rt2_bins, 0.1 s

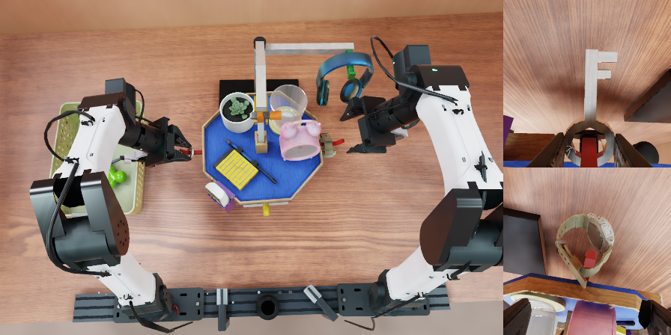R 345 -180 165, 4 49 -87, -99 -12 -11, 73. L 338 188 106, 0 -62 -79, 100 1 -1, 31. Camera 33 31 895, 32 0 -95, -2 -100 -1

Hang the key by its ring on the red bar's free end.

0 128 128 128 128 128 128 56 128 128 128 128 128 128 114
